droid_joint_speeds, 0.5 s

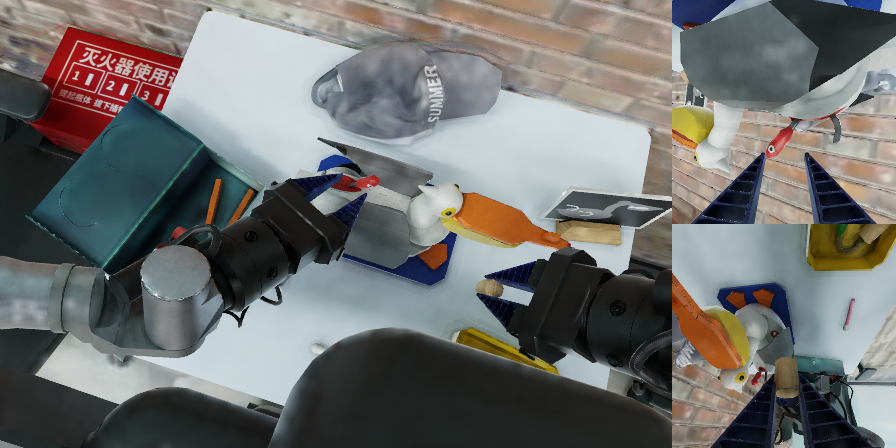R joints -17 -59 10 -139 -78 78 62, 275 -110 210, 16 50 -85, -98 16 -9, 22. L joints -21 64 -63 -135 151 -46 3, 360 88 160, 75 -44 -49, 44 89 -12, 42. Camera 128 35 872, 25 8 -97, 29 -96 0

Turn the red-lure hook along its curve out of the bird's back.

[0.00, 0.00, 0.00, 0.00, 0.00, 0.00, 0.00, 1.00, -0.19, -0.22, -0.03, 0.33, 0.13, 0.09, 0.05, 0.60]
